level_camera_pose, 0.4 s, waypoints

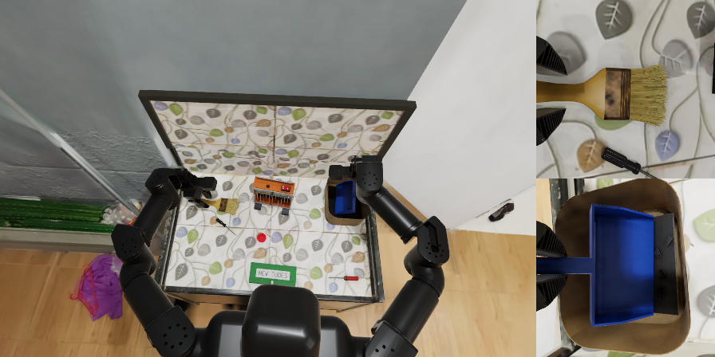R 376 1117 489, 22 97 -4, 15 1 99, 18. L -263 1244 504, 30 95 -5, -16 0 -99, 35. Camera 1262, 0 90 44, 100 0 0
R594779372522597496515501599018 L434811376530595495484500401035

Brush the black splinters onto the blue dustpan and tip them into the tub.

R597776371501600499514500599000 L435802375530595494482499402036
